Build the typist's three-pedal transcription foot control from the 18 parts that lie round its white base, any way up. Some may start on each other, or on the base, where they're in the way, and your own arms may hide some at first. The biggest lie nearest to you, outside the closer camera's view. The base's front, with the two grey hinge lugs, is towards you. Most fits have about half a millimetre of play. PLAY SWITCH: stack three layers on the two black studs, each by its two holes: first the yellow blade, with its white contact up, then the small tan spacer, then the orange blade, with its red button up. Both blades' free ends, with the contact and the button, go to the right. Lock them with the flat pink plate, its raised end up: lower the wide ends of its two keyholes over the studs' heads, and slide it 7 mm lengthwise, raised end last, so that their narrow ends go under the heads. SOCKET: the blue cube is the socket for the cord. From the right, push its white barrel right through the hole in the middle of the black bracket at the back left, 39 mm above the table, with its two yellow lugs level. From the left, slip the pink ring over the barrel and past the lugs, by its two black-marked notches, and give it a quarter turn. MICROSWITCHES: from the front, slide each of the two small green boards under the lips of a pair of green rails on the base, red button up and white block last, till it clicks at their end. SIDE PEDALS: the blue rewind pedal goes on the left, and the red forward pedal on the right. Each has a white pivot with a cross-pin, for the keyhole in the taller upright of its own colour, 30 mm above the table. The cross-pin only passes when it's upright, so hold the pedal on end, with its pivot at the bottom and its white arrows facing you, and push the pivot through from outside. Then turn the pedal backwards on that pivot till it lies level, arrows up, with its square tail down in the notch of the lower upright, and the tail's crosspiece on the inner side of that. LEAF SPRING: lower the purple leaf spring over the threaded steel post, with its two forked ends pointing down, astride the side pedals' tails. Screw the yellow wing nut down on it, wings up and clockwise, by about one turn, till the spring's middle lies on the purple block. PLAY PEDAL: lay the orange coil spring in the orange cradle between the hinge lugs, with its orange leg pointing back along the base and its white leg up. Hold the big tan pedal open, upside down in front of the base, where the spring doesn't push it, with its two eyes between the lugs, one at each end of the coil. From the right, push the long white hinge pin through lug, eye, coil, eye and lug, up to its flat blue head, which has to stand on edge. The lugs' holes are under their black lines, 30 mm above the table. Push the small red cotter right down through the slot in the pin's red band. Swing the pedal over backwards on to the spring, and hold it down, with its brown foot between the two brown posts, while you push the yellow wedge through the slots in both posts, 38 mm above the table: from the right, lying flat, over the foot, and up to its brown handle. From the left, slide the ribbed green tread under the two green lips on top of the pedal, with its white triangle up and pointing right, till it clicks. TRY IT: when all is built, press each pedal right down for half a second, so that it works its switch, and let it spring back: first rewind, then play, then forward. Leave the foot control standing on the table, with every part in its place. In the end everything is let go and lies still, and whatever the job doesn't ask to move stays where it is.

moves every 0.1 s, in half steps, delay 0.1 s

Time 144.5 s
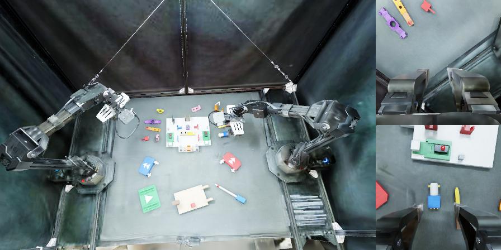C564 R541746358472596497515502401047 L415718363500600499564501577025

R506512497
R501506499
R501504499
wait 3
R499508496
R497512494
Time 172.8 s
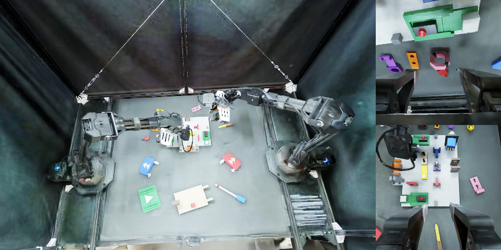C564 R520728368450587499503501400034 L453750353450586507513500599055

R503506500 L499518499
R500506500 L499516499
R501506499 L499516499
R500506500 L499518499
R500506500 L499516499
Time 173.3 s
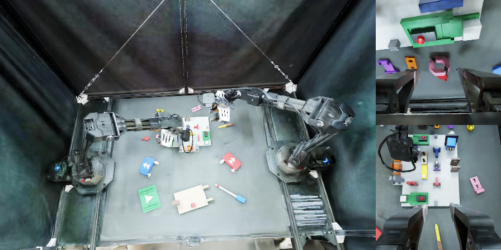C564 R520728368450587499503501400034 L453752353450586507513500599055

R500506500 L499514499
R500506500 L499516499
R500506500 L499512499
R500506500 L499510499
R500504500 L499506499
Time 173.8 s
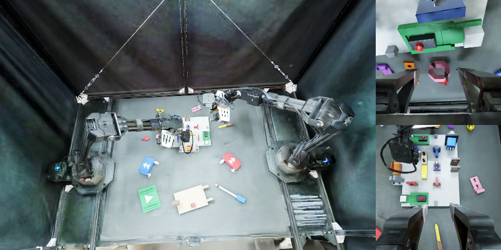C564 R520728368450587499503501400034 L454755353450586507513500599055

L499506499499502501500
L499504499
hold
L499504499
L499504499
L499504499
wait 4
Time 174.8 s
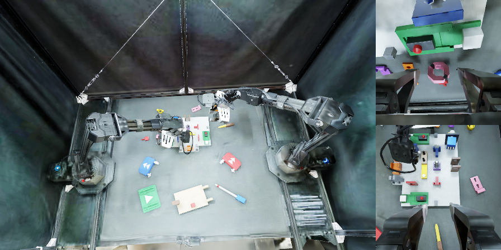C564 R520728368451587499503500400034 L453755353450586507514500599055

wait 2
L500502500499498499460
L501500501499500499460
L500500503500500500460
L500498503500498500469
L500498503500498500470
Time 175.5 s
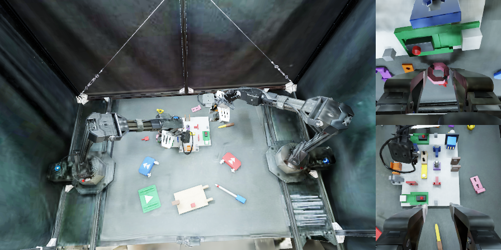C564 R520728368451587499503500400034 L454755353450586506514501599031

L500500503501498499470
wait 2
L499494501
L497488503
L499480501
L500470503
L503460503
L507452505
L510454505
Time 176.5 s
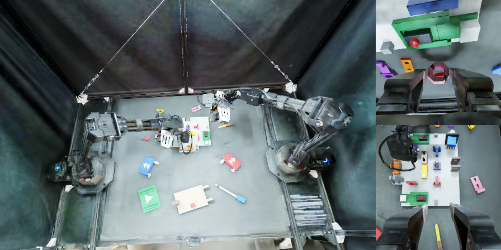C564 R520728368451587499503500400034 L452753352448585506513501599031

L508458503
L508464503
L507470505
L510478505
L510480505
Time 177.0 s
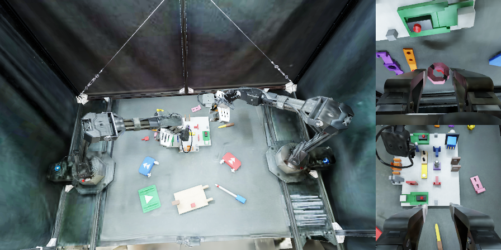C564 R520728368451587499503500400034 L452748352448585506513501599031

L510482505
L508484503
L507484505
L507484505
L507484505
L508484503
L505488503
L504492502
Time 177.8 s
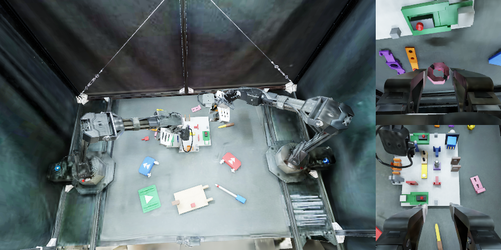C564 R520728368451587499503500400034 L453747353449586506513501599031

L503494503
L503494503
L503494503
L504494502
L503496500
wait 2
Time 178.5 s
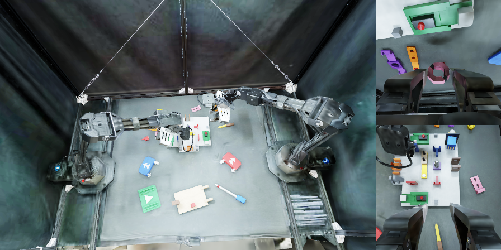C564 R520728368451587499503500400034 L454746353450586507513500599031

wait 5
L497504500501486499490
L492508500503470497490
L490508501503458497490
L487510504503454497490
L489510502503454497490
L490512501503454497490
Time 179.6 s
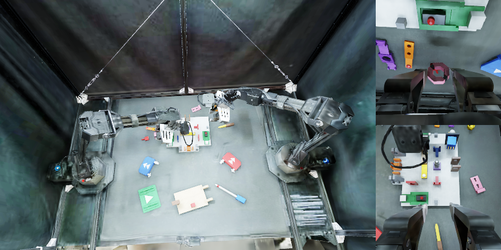C564 R520728368451587499503500400034 L452747352452588497489498599031

L490510501501454499490
L489512499501454501490
L489510499501454501490
L489512499500454503490
L490512498500454503490
